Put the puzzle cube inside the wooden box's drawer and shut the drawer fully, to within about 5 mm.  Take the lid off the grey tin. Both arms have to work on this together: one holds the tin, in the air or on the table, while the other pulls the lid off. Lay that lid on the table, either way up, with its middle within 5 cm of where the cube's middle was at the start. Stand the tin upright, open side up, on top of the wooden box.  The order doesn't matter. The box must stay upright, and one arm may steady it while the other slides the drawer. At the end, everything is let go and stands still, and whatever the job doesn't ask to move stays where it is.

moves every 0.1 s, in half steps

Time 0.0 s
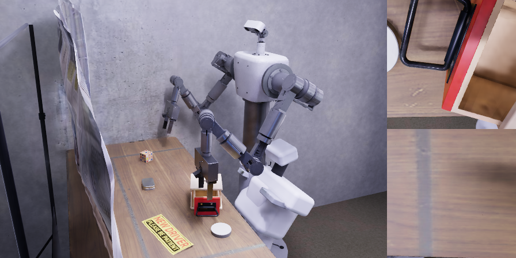C520 R457699793475596488465503594094e512684831 L514697591500600502467498594094e567670604

L503470500498494501500
R496494498 L504440499498486501500
R496494498 L502454499495458504500
R497496500 L502478499492432506500
L503488500489426505500
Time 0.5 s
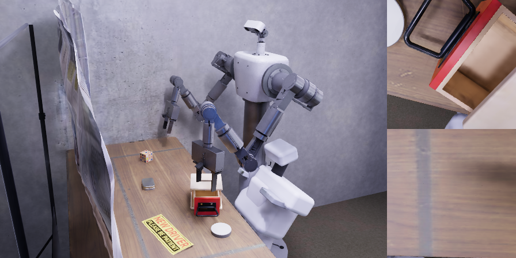C520 R457699793475596488465503594094e512684831 L514688591497600496435501576094e561668609

L503488500489426505500
L504488499490426507500
L503488500492426506500
L503488500491430504500
L503488498491436504500
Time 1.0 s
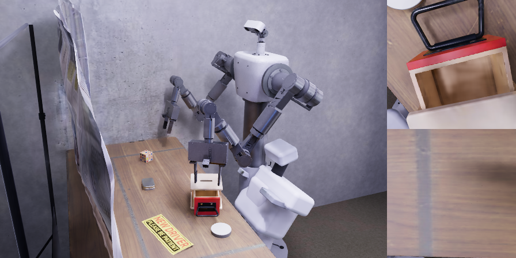C520 R457699793475596488465503594094e512684831 L515685591499599485402501518094e557669621

L502492499494456505500
L500496500497472502500
L502500499498486501500
L499500498
hold
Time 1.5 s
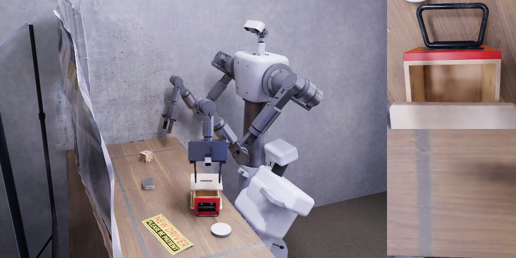C520 R457699793475596488465503594094e512684831 L516684591500599483400500500094e556668625

hold
R492502486502496499500 L501514494500500500460
R485502473502492496500 L500528493500500500460
R470502442507482492500 L499558488502500499460
R458502416510474490500 L500582483502500499460
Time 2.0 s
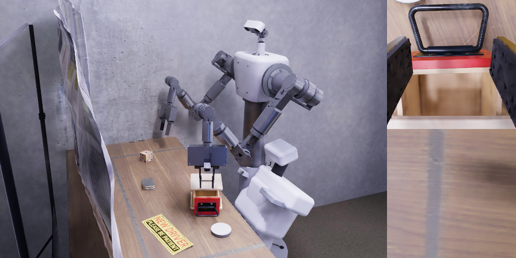C520 R452700785480597489457501590094e505681825 L515692590500599483400500501036e560671625

R447500397511468487500 L503588483499500498470
R444502390512466486500 L501588484499500498486
R442500387512466486500 L502582489500500500495
R442500387512466486500 L503574490
R445506391511468487500 L502566493e539522486
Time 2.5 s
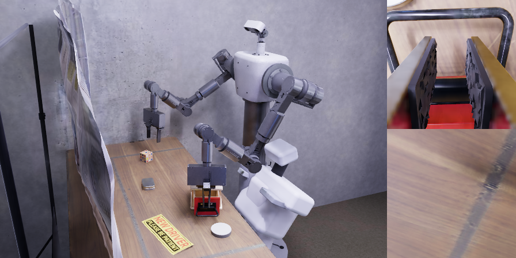C520 R438702757496600496431500572094e488666804 L514713586500598483400500501016e571679627

R449510396512470489500 L502562496e537520483
R460528422508482494500 L502546496
R473544446502494499500 L503532498
R486544471 L502516499
R493528483 L502506499
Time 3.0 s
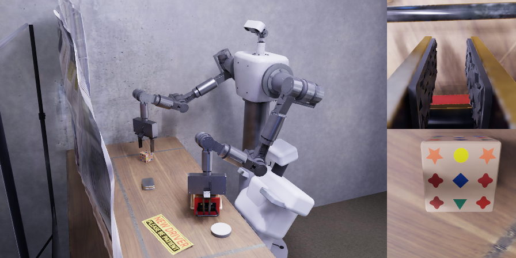C520 R430711742501600500423500564094e482657791 L515722586500598483400500501016e576682625

R497514492 Le504500485
R499504498 Le504500485
hold
hold
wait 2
R498508511502500499494 L501500492
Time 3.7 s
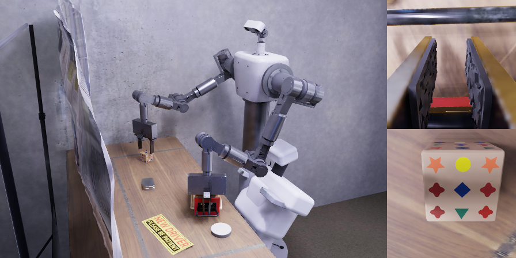C520 R429712741501600500423500564092e483657791 L515722585500598483400500501016e577682623

R497518522502500499494 L500498483
R497536517 L499498478
R500552507 L499498476
R503548500 L500496473
R502540499 L500496473
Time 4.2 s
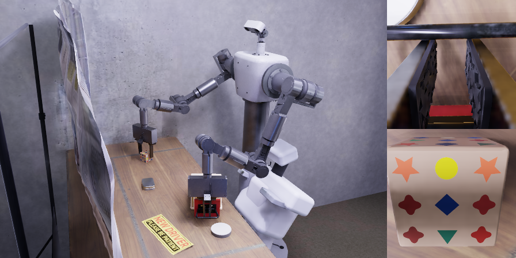C520 R428721744501600501423500564089e484659793 L515722580500599483400501501015e577682619

R500522500 L498496477
R501506502 L499498478e501494474
R500500500500500500460 L500498490e503498483
R500500500500500500460e509502488 L501498502
R500500500500500500475e509502488 L499472508
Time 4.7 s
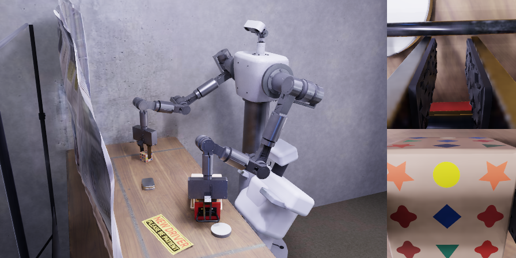C520 R428723744501600501423500564054e485660792 L516721577501599483400501501015e576680616

R502502499499500498490 L500446510
R500500500500500500490 L498424507500500500540
R500500500500500500490 L498412504500500500540
L497426500500500500540
L497448500500500500539
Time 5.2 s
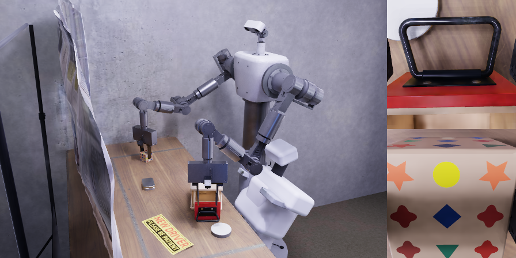C520 R428723744501600501423500564054e486660791 L515702578501599483400501500079e568675614

L499474498500500500525
L499492498500500500505
hold
hold
L496496501500500503500e501500494
L484486502499500506500e500494480
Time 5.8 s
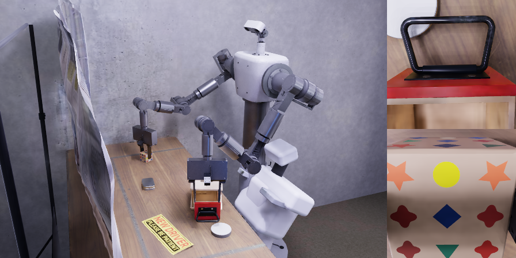C520 R429723744501600501423500564054e486660791 L514700579500599483400500500094e566673612

L472472506499500508500e498486460
L464460509500502510500e497478442
L466454515500504510500e496470431
L475454521500502507500e499464424
L489460525e502460422
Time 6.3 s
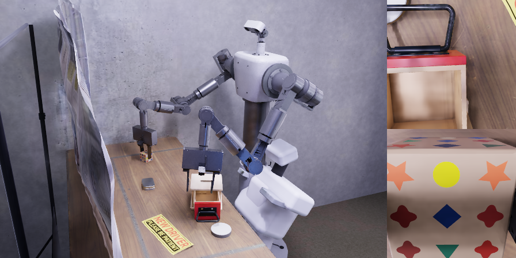C520 R429723744501600501423500564054e486660791 L507689583492598484400492500094e566667596

L506468525500504497500e505456422
L522476523500504493500e507456425
L531482519498500491500e509458434
L535488514498500491500e507462445
L533494508498500491500e508470460
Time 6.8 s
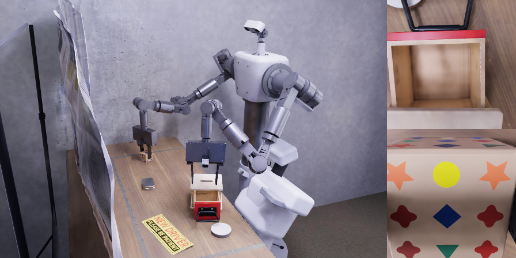C520 R429723744501600501423500564054e486660791 L513685589498599483400498501094e567657580

L522496503500500493500e505482476
L510498500e501492492
hold
hold
hold
hold
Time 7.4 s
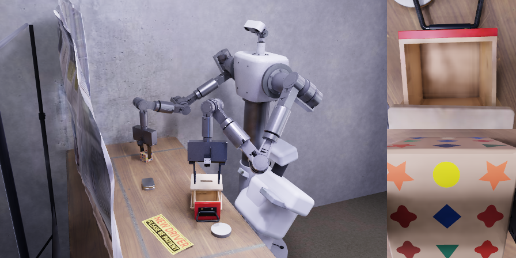C520 R429723744501600501423500564054e486660791 L515684589500599483400500501094e568655578

R500484500 L491496512502506503490
R500466500 L482490523504512505490
R504440492497498500490 L463478552510526510500
R507416485496494501490 L450470577518538514500e478480501
R523422451482482503490 L439464592520544517500e474478502
